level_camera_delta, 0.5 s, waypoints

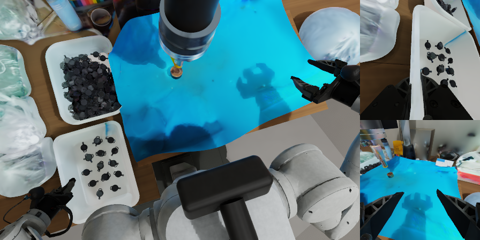R 416 582 246, -52 57 64, 77 -1 63, 82. L -343 847 -106, 22 80 56, 86 -42 27, 12. Camera 894, 7 99 15, 100 -8 0

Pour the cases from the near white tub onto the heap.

L484457497501501500488
